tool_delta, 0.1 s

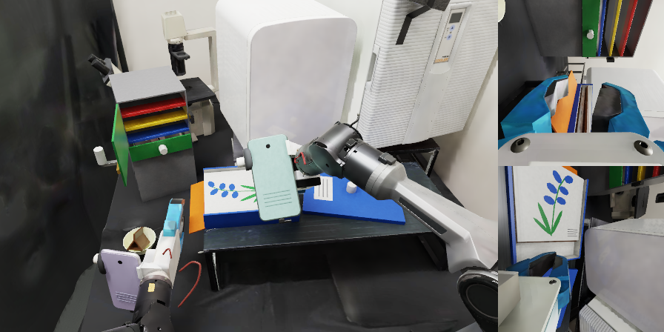R 83 517 630, -21 70 69, -18 -72 67, 0. L -164 576 577, -7 6 100, -1 -100 6, 40. Camera 744, 0 61 79, 100 1 0

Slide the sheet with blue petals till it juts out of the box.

R496495500501498498500 L496506501498500500499
